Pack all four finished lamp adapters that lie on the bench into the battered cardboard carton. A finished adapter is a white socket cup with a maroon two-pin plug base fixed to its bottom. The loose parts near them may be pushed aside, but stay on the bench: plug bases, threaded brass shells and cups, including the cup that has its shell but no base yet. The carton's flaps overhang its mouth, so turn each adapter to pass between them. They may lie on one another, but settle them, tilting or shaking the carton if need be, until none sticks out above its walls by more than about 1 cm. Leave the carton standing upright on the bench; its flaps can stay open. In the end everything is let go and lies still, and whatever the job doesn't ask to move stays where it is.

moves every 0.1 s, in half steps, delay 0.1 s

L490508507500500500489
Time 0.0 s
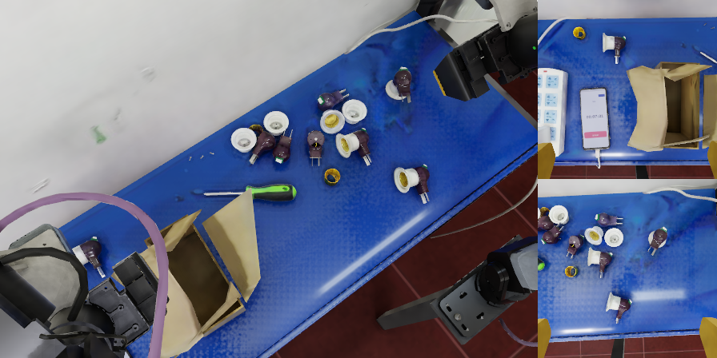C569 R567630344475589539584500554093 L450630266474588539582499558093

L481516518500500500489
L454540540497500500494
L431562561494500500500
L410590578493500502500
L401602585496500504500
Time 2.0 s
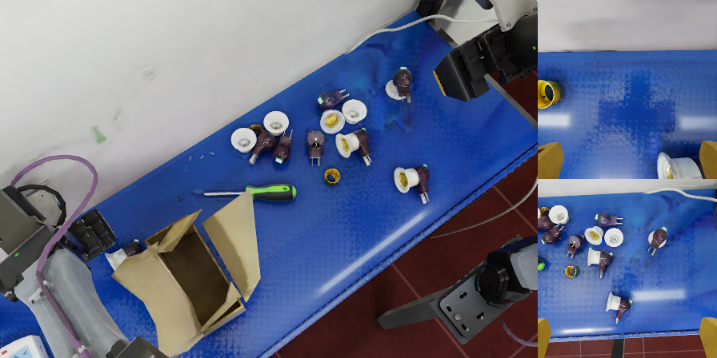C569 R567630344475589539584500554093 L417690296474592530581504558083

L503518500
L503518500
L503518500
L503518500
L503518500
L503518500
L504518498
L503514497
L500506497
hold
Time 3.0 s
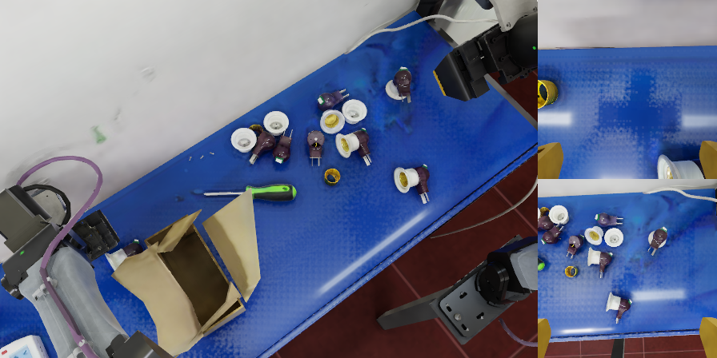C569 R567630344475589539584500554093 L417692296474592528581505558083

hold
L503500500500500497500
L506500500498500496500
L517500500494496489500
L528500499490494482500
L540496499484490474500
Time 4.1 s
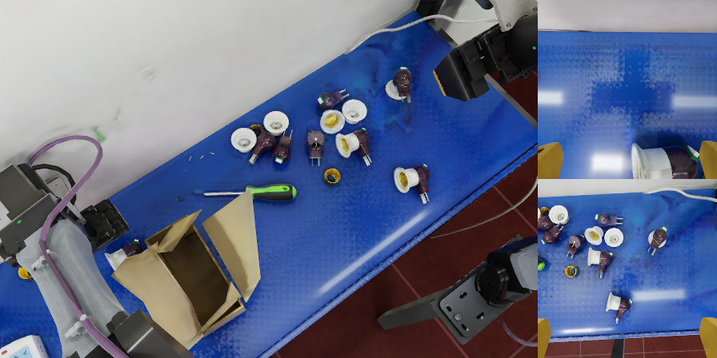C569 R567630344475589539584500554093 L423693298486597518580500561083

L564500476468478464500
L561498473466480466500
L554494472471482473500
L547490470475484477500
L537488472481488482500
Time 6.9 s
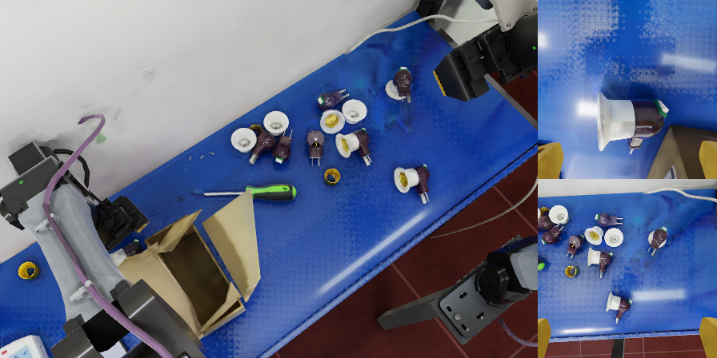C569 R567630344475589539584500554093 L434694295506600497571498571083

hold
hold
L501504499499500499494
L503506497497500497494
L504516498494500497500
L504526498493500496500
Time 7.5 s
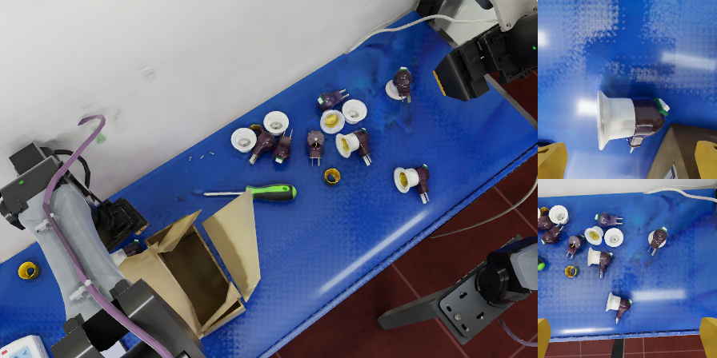C569 R567630344475589539584500554093 L434695295506600496571498571077

L506534497491500495500
L508536497491500495500
L508536497491500495500
L500500500500500500500
L500500500
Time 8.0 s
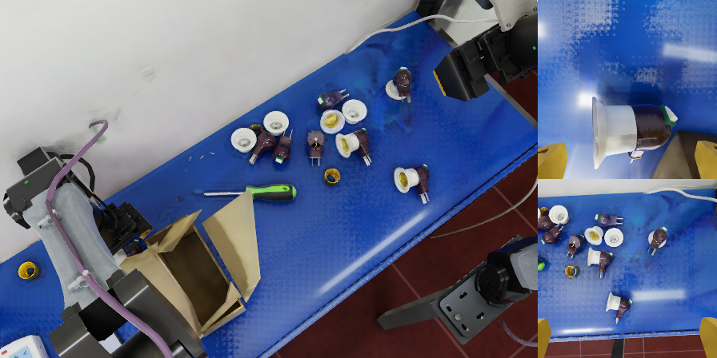C569 R567630344475589539584500554093 L435699294510599492571499571077

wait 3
L500502503
L499502504503500503500
L499504507506500505500
L500506508509500505500
L499508510510500507500
L497504511512500508500
L496498516513500510500
L496500516513500510500
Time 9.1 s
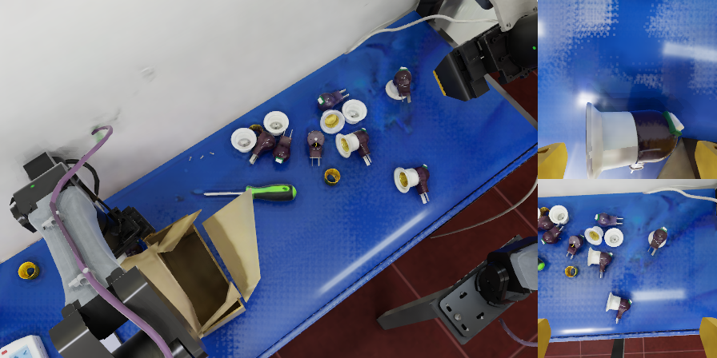C569 R567630344475589539584500554093 L436703293510599492571499570077

L495500517513500510500
L495504514512498508500
L493508513510498507500
L495510511507498507500
L495512509507500507500
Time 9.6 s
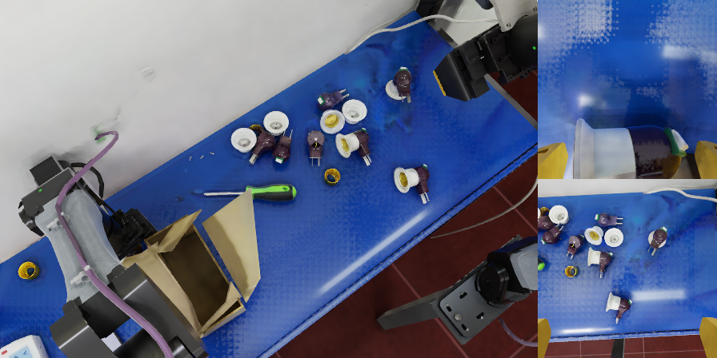C569 R567630344475589539584500554093 L436706294509599493571499570077

L496512507506500505500
L499510504506500505500
L497504506506500505500
L497502506504500504500
L496498507507500504500
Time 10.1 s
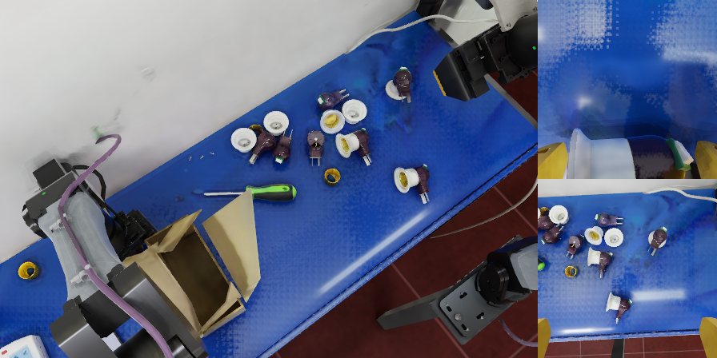C569 R567630344475589539584500554093 L436708294508599494571498570077

L496498507507500504500
L496498507506500505500
L496498507504500504500
L497498506504500504500
L497498506504500504500
L497498506504500504500
L497498506504500504500
L497498506504500504500
L497498506506500503500
L497498506506500503500
L499496504
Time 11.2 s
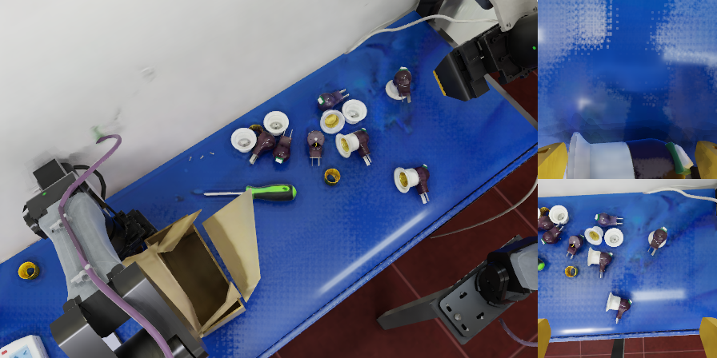C569 R567630344475589539584500554093 L436708294508600494571498570077

L499494504
L499494504
L497494503
L499492504
L497492503503500503460
L499492504503500503460
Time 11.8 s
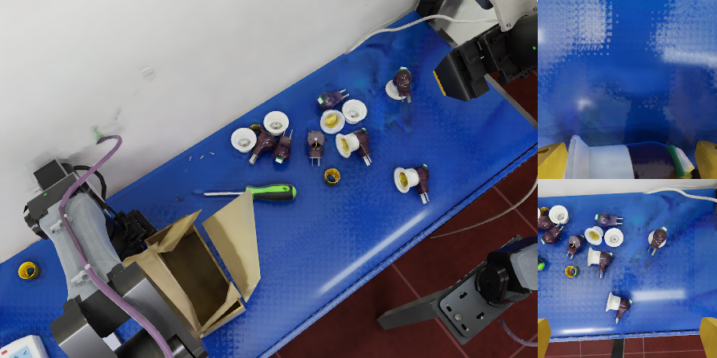C569 R567630344475589539584500554093 L436709294508600495571498570070

L499492504503500503460
L499494504503500503460
L497492503503500503460
L497492503
L497492503
L497492503
L497492503
L497494503
L497492503
L497494503
L497494503
L499494504
L497494503
L497494503
L497494503
L497494503
R500500500500500500460 L497482506507498504490
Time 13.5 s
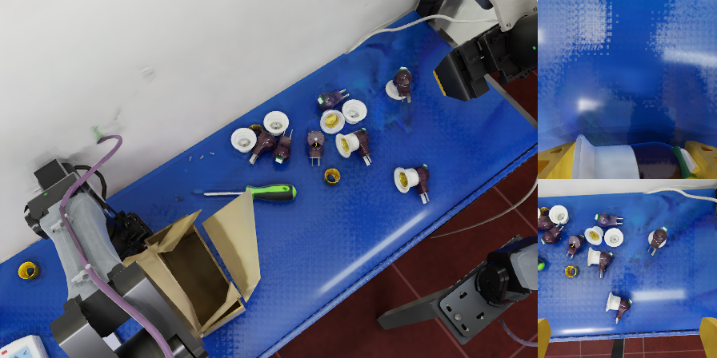C569 R567630344475589539584500554093 L436709294508600495571498570063

R500500500500500500460 L495470509509498505490
R499500501500498500465 L490448513513498510490
R496502504503496500485 L486426517517498514490
R476510516511484497492 L485416519522498518490
R458518529520470497500 L484416517522500521490
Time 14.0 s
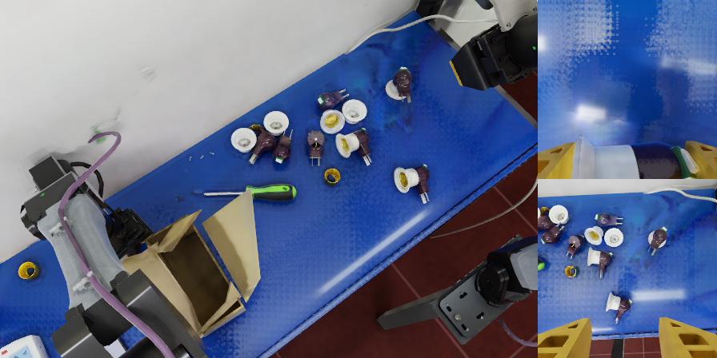C569 R567630344475588539584500554039 L435703295503600500571498570063

R429530543534452493500 L482424519523500525490
R411532553548438490500 L479432522525500529490
R394528554561430491500 L478428526528500532490
R388518554569426494500 L475418532531498534490
R387508544576426495500 L469398536532498536490
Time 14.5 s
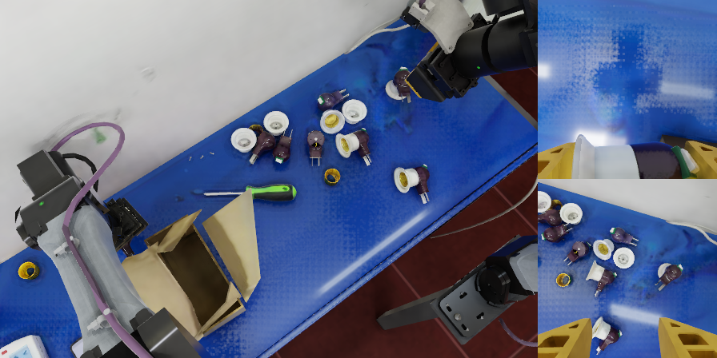C569 R552642349466585541561486578039 L434689298491599514572497569063

R385500537581426496500 L467384538532498533490
R386494522585428498500 L494388530530494518490
R389490510588430500500 L522396523530490501490
R394486496589434502500 L567406522530482476490
R398480486591436506500 L607412521531474452490
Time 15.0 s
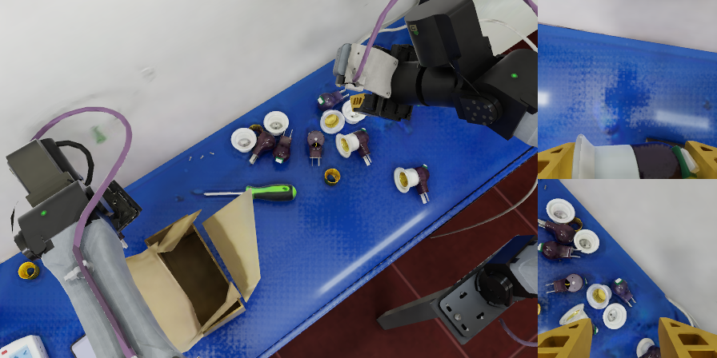C569 R532654348448570549517453586039 L434674301481594528570493571063

R406472472594438509500 L641426526525470430490
R413468459595440510500 L659436532522466416490
R423462444598444513500 L668460546509464406490
R433456434600446517500 L671478554499462400490
R451452424601450521500 L653482554489462404490
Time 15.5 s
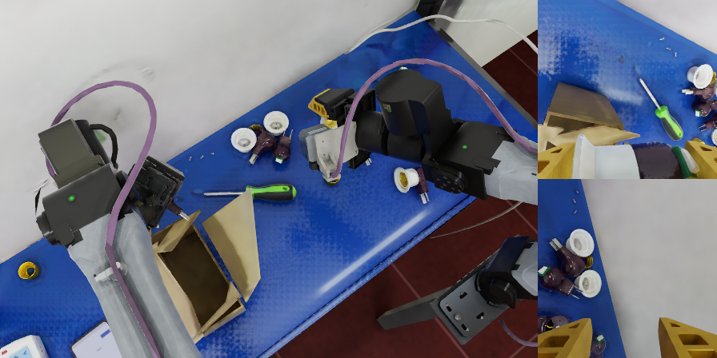C569 R516664336428550548482419556039 L460666307512591539547460579063

R464446416601452524500 L633496549479460409490
R475436413600458528500 L597504531475466427490
R483428413594462531500 L570502519477472443490
R481422435577472532500 L539494512486482462490
R476422458562480531500 L520492511492488476490
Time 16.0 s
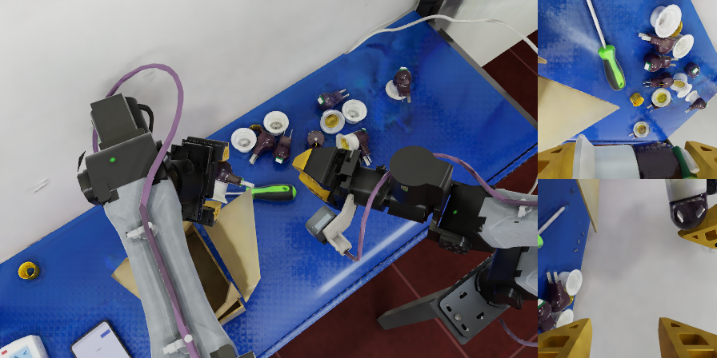C569 R512668316411525538475403503039 L481666313542583537513454588063

R475428482543488527500 L512494508494494483490
R477452492527494518500 L510496507495498487490
R487466496516496512500 L507498507495500490490
R491470495510496512500 L507498507495500490490
R493470496507498513500 L506500505495500490490
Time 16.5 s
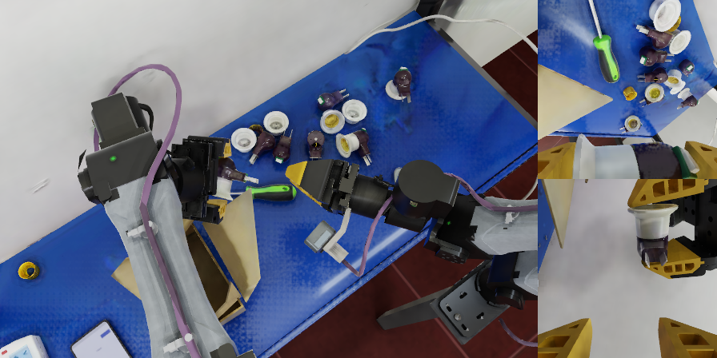C569 R508662313407510534482403482039 L482666314544581538507455589062

R493472496506498511500 L506500505495500490490
R494476497506498508500 L506502505495500490490
R494478497504498507500 L506502505495500490490
R494478497503498508500 L506500505495500490490
R494478497503498508500 L506502505497500492490
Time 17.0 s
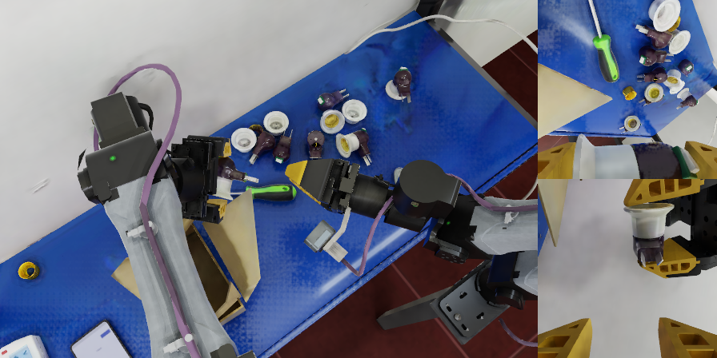C569 R508661313407509534484403480039 L482665314544581538507455589062

R494478497503498508500 L506502505497502492490
R494478497503498508500 L506502505497502492490
R494478497503498508500 L506502505497502492490
R494478497503498508500 L506502505495500490490
R494478497503498508500 L506502505497500492490
R494482497503500506500 L506502505497500492490
R496486499 L506500503497500494490
R496490499 L506500503497500494490
R497490500 L504500504497500494490
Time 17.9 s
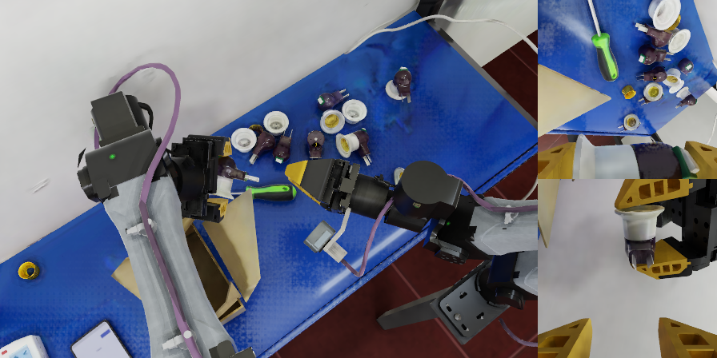C569 R508660312406507534486403479039 L483666314545581538506455589062

R497490500 L504500504497502494490
R497490500 L504500504497502494490
R497490500 L504500504497500494490
R497490500 L504502501497500494490
R497490500 L504502501497500494490
R497490500 L506502503497502494490
R497490500 L506502503497502494490
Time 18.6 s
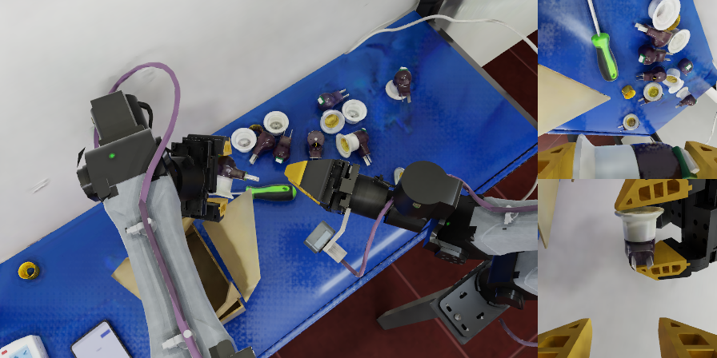C569 R508660312406506534486403479039 L482665314545581538506455589062

R499494501 L504502501497500494490
R500496503 L504502501497500494490
R500496503 L506502503497500494490
R500496503 L504502501497502494490
R500496503 L504502501497502494490
R500496503 L504502501497500494490
R500496503 L506500503497500494490
R500496503 L506502503497500494490
R500498503 L506502503497502494490
L506502503497502494490
L506502503497502494490
L506502503497500494490
R497498503501500501508 L503500503
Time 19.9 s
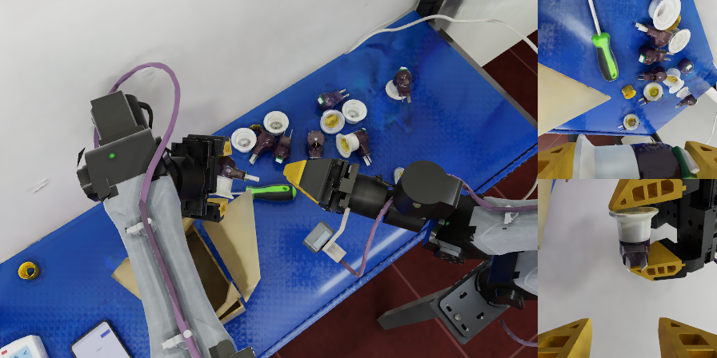C569 R507659312406505534487403479039 L483665314545581538506455589062

R493498502501500501508 L501500501500500497490
R483498500501498501500 L500500500500500500490
R475500501 L499500499501500501490
R465502500503496500500
R460502498503494500500
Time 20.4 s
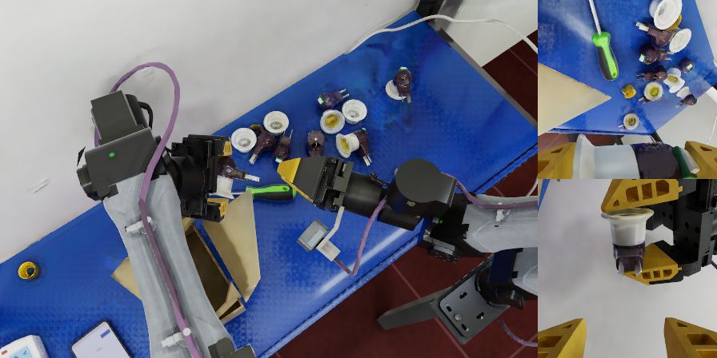C569 R504658312406504533488403478046 L483666314546581537506455589062

R456502497504494501500
R457502496504494501500
R460502493504494501500
R464504494504494501500
R474506495
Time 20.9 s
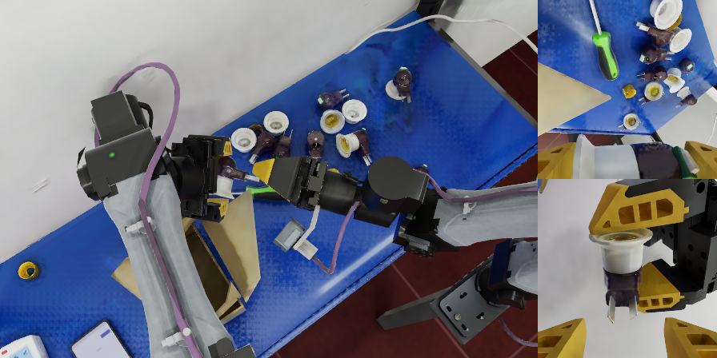C569 R496658312405503530490404475046 L483666314546581537506456589062

R482508496
R490508496 L500496500
R494506497 L499494501
R496508496 L497494500
R497510494 L500494500
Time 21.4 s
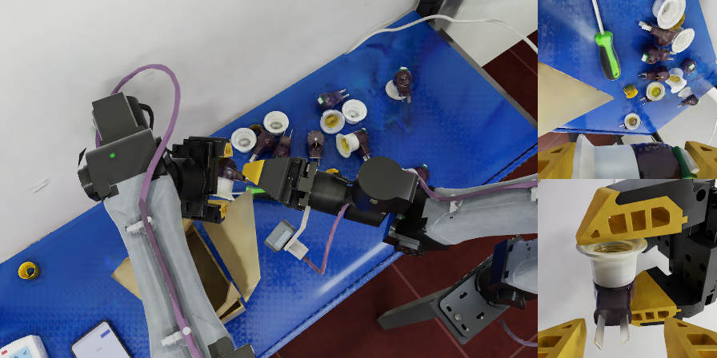C569 R493657312404501529491404473046 L483666314546581537506456590062

R498510496 L499494501
R499512499 L499496501
R500512500 L499494501
R500512500 L499494501
R500512500 L499494501
R500512500 L499494501
R500512500 L499494501
R500512500 L499494501
R500512500 L499496501
R500512500 L499494501
R500510500 L499496501
R500508500 L499496501
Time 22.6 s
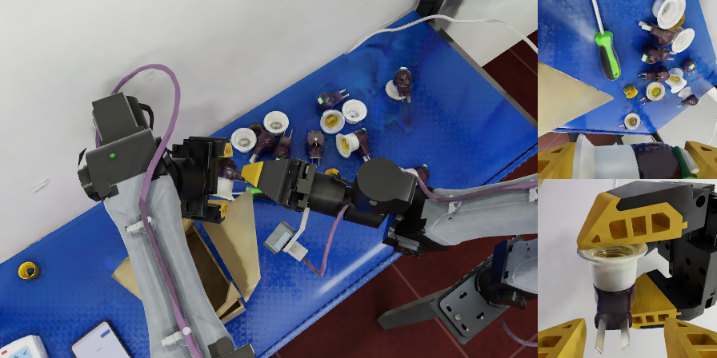C569 R492658311404501528491404474046 L483666314546581537506456590062

R500506500 L499496501
R500504500 L500496500
L499496501
L500496500
L499496501
R501504501500500500460 L500496500
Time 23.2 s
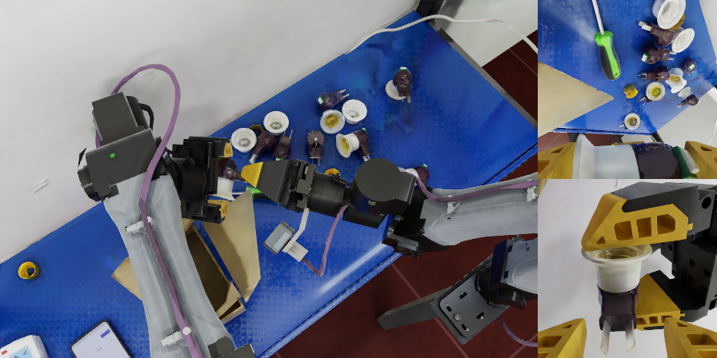C569 R492658311404502528490404474046 L483666314546581537506456590062

R501508501500500500460 L500498500
R501504501501500501476 L500500500
R503502500501498501479 L501502499
R503502500501498501479
R503502500501498501479
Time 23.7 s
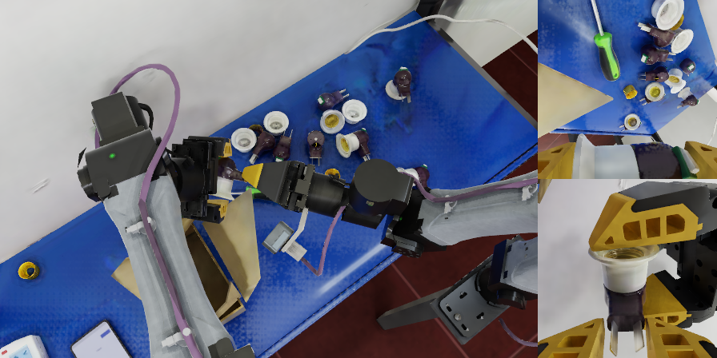C569 R492659312404502529490404474022 L483666314546581537506456589062

hold
hold
R504500498
R504500498
R503500497
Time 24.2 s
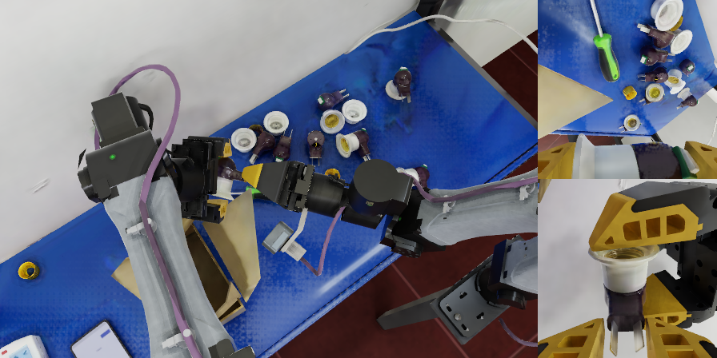C569 R492660312404502529490404473022 L482666314545581538506455589062

R504502498 L504502498
R504502498
R504502498
R503500497
R503500497
R503500497
R503500497 L503500500499500499521
R504500498 L503500500499500499521
R504500498 L501500501499500499519
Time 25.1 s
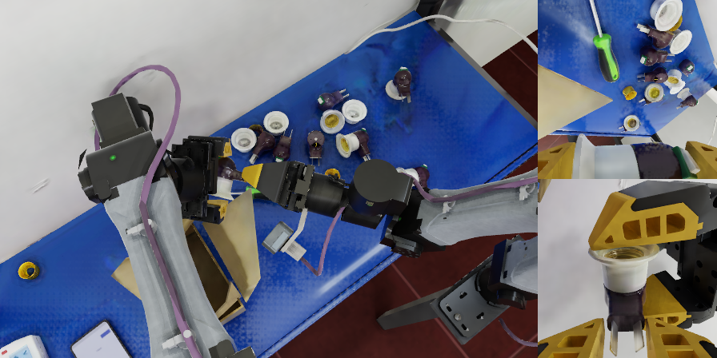C569 R492659312404502529490404473022 L483666314545581538506455589073

R503504497
R503506497
R503506497
R503508497 L497498500
R503508497 L497496500
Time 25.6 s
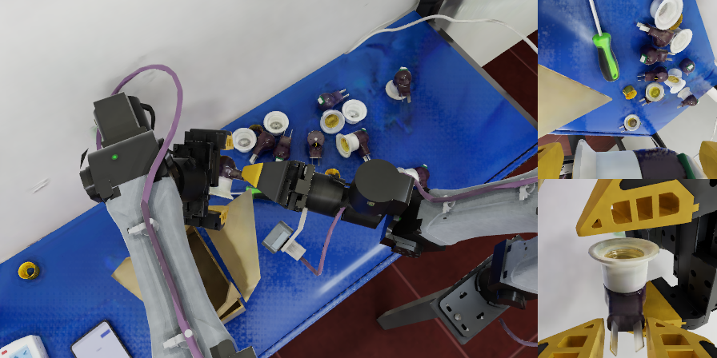C569 R492659312404501529491404472022 L483666314545581538507455589082

R503508497 L487484493
R503508497 L477470487500500500500
R498506493491500497490 L446456476506504511500
R495502490486500500490 L413446467512506522500
R481492482466506501490 L376462451517512541500
R469482471449510504490 L354476439520518557500
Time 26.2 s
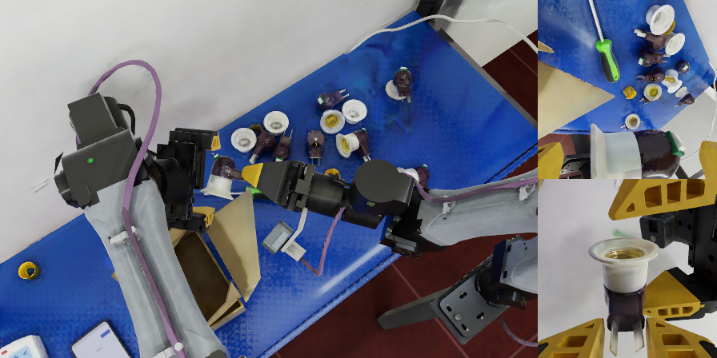C569 R492659311404501529491404475022 L476661311542581540509452587082

R449470460436522500490 L344486427516526573500
R439460462431532498490 L338490418512528580500
R440470465442538483490 L340498410504530583500
R448490470454540470490 L337502407498532586500
R461518471473538453490 L336496397490532589500
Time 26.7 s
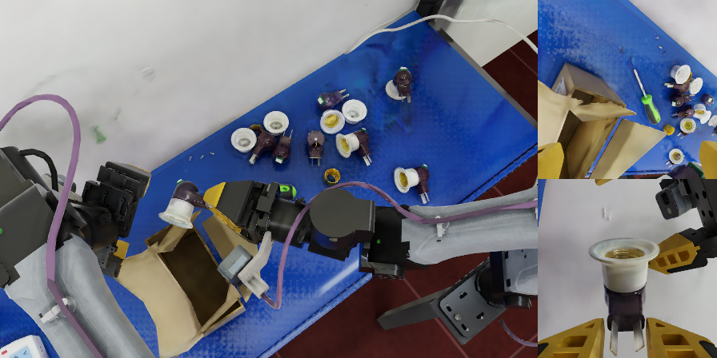C569 R478651298406511533491401507022 L448658296516589544536454581082

R468546470487532441490 L334486390484532592500
R481564465499526431490 L347478388480528588500
R493566463506520426490 L358472388474526583500
R507550460511514428490 L387472413477520569500
R516534463514508430490 L409474433478516556500
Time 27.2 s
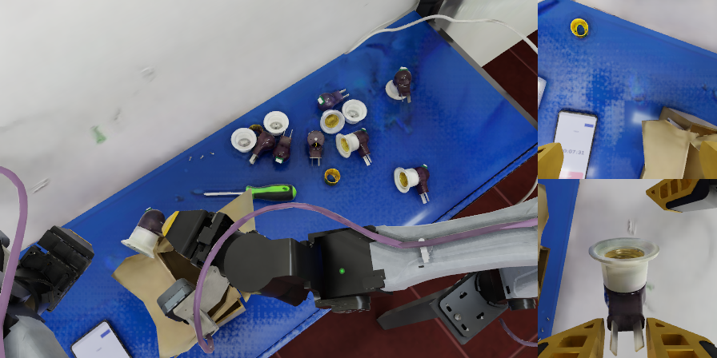C569 R467651288416537541466407514022 L424656275482592536562482576082

R527526468516502427490 L435480464486510539500
R536526473519496424490 L451484479491506527500
R542532485525486419490 L460486487494502521500
R548538493529478411490 L464486488496498518500
R551548504530468407490 L472492495500498511500
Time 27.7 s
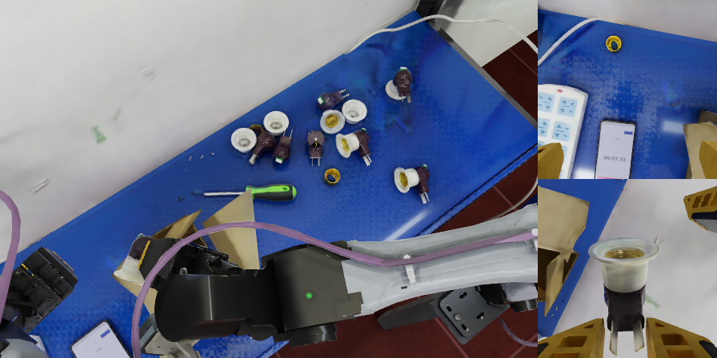C569 R465650279430559541437422505022 L419655270473591532570496572082

R553556508530458404490 L479498502502498504500
R557564515527450404490 L479496502502496504500
R560566524523448406490 L477496501500496506500
R562566525517452415490 L477496501500496506500
R563564521512458423490 L477496501500496506500
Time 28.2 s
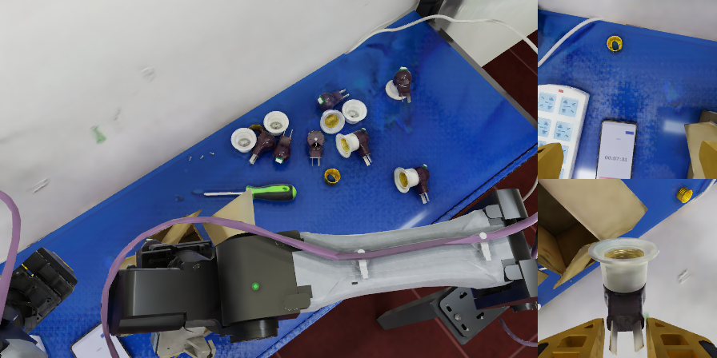C569 R466655280450578538413456477022 L419655270473591532570496571082

R561556511508468439490 L477496501500496506500
R555542503504478452490 L477496501500496506500
R548528501503486465490 L477496501500496506500
R541518503502492472490 L477496501500496506500
R537516505502494477490 L477496501500496506500
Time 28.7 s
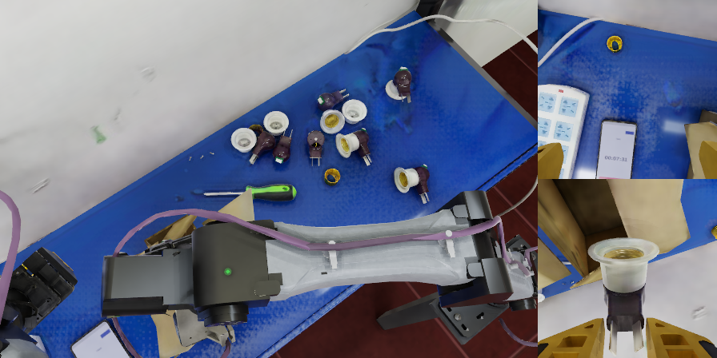C569 R469661282462586534411476462022 L419655270473591532570496571082

R537516505501496479490 L479496499500496506500
R536516506501498479490 L479498499500498506500
R536516506501498479490 L483498500
R536516506501498479490 L484498499
R536516506501498479490 L486498500
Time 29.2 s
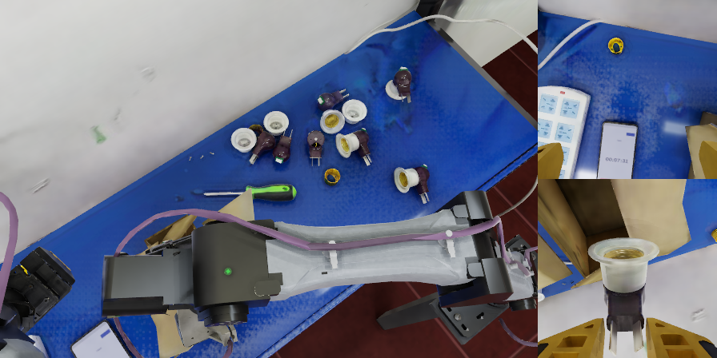C569 R469661282463586534411477461022 L418654270472591532570496572082

R536516506502498480490 L486498500
R536516506502498480490 L486498500
R536516506502498480490 L486498500
R536516506502498480490 L486498500
R536516506502498480490 L492498500
R534514508502500480490 L494498500
R530514506501500482490
R523510505501500487490
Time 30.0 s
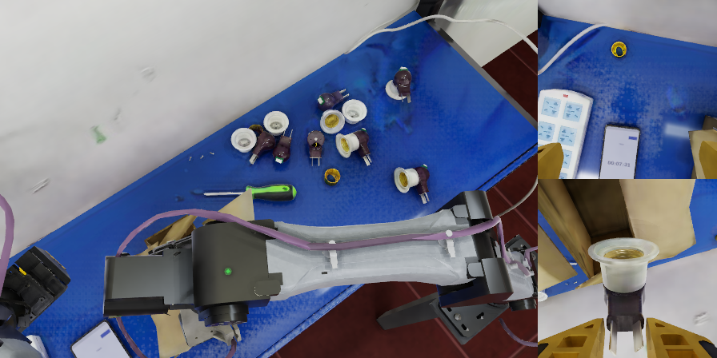C569 R471662282465587534411480460022 L417654270471590532569497572082

R516508504501500490490
R511506503500500492490
R511506503500500492490
R511506503500500492490
R511504503500500494490
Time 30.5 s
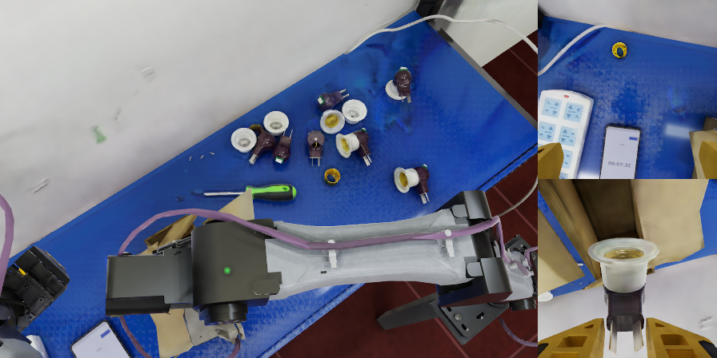C569 R472662282467588534410482460022 L417654270471590532569497572082

R510502501
R510504501500500494490
R511504503501500493490
R511504503501500493490
R511504503501500493490
R511504503500500494490
R511504503500500494490
R510502501
R510502501
R513514504501500490490
R519526507502500486490
R521538509502500480490
R523548513502502477490
R520558511502502477490
R514560508501502479490
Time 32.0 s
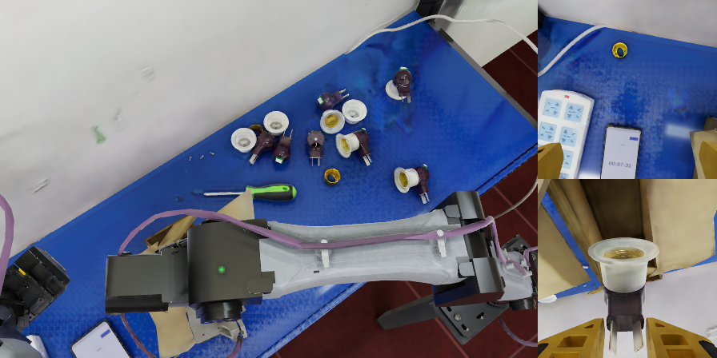C569 R473665283471589535409486460022 L416654270470590532569497572082

R509554503501502482490
R506550500500504486490
R504536498498508493490
R501520499497512500490
R501510499496512502490
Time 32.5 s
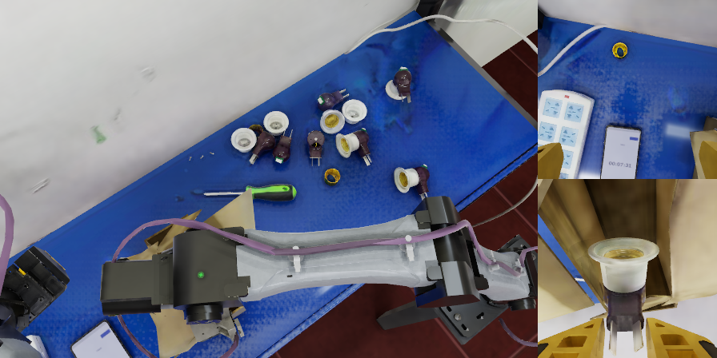C569 R473674284478591535408493461022 L416654270470590532569497572082

R504510498497510500490
R504510498499508499490
R504510498499506499490
R504510498499506499490
R504510498
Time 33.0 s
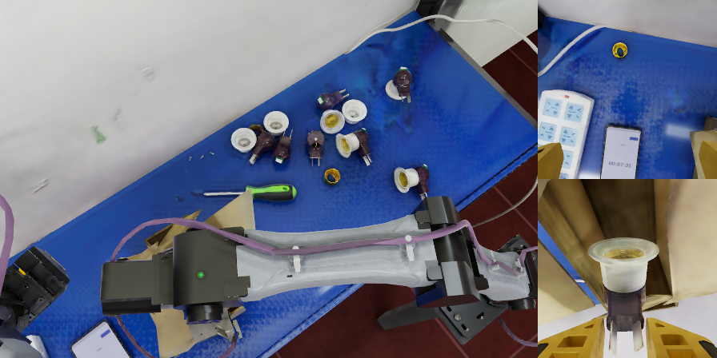C569 R473674284478591535408492463022 L416654270470590532569497572082

R504510498
R504510498
R504510498
R504510498
R504510498
R504510498
R504510498
R504508498
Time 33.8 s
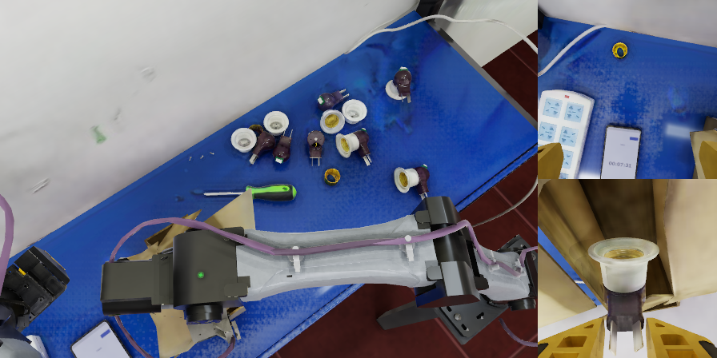C569 R473674284478591535407491465022 L416654270470590532569497572082

R504506498
R504506498
R503506500
R501504499
hold
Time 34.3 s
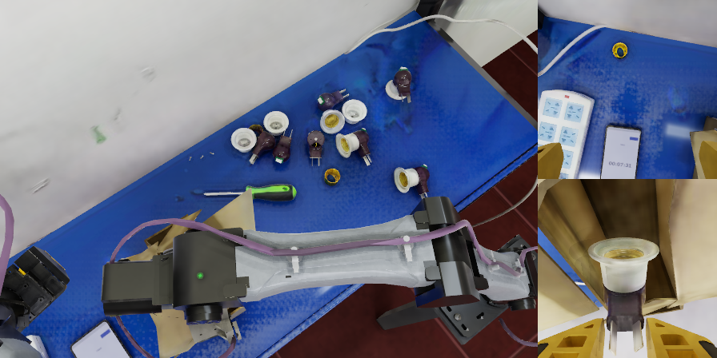C569 R474675284479591535406492465022 L416654270470590532569497572082

hold
R499508499499502499490
R499514499499506499490
R497526497496520502490
R497530497493530504490
R497524497488550513490
R497512500486564520490
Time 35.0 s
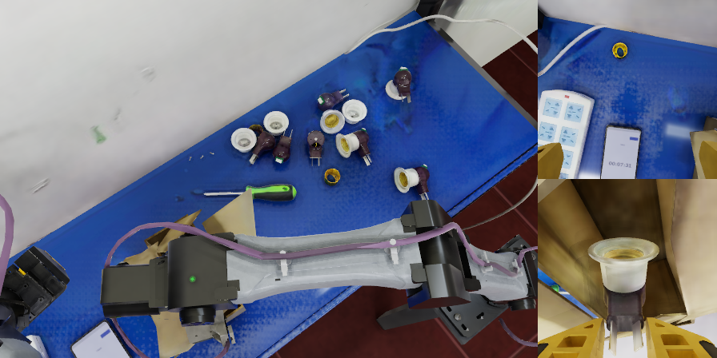C569 R473680284483592536403492475022 L416654270470590532569497572082

R497504500485574527490
R497500503485580530490
R496500504482582530490
R496502504482584530490
R495504506482584530490
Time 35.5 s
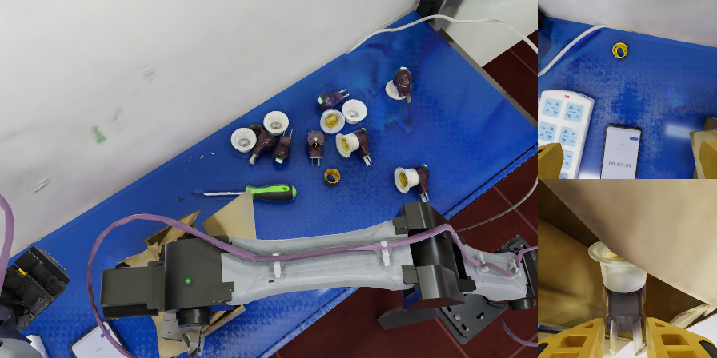C569 R473682283486593535405478520022 L416654270470590532569497572082

R493504504482586530490
R490504505484586532490
R485504505485586533490
R485510505489568526490
R483516503492550517490
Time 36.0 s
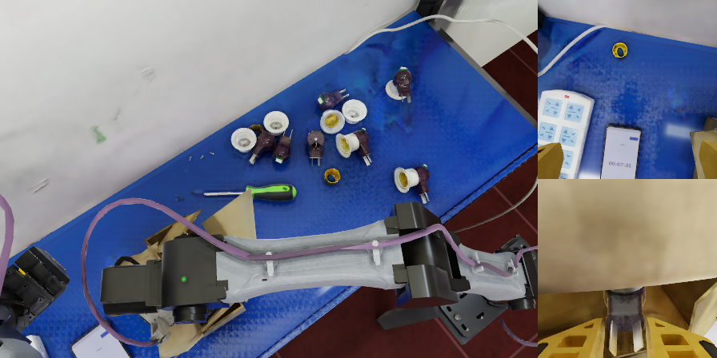C569 R472685284489593534430468564022 L416654270470590532569497572082

R486522503495530509490
R487524502497518503490
R492514503499510501490
R492502503499504504490
R493492504
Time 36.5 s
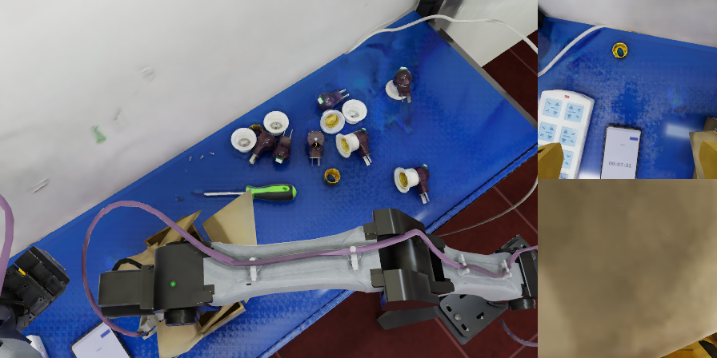C569 R471692284493594534442469575022 L416654270470590532569497572082

R493488504
R496488504
R496488504
R496488504
R496488504
R497488503
R497488503
R497488503
R497488503
R497486503
R497486503
R496486502
R497486500
R497486500
R496484502500502503514
R496480502500502503508
R493466502500502508506
